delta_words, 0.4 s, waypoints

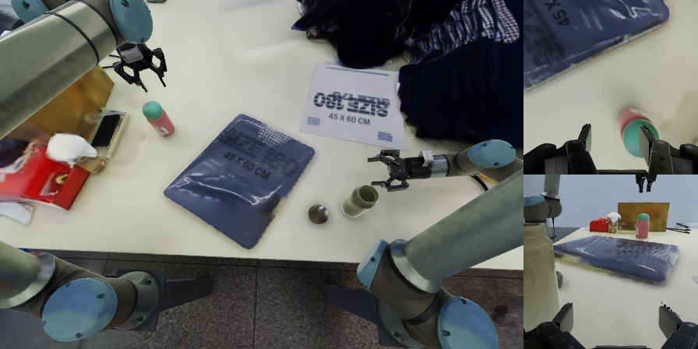R 362 688 332, -97 26 5, 5 0 100, 88. L -356 479 546, 0 100 -1, -88 0 -47, 52. Camera 751, -3 90 43, 100 3 0

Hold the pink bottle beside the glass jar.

R right 0 close 1 L right 0 open 35
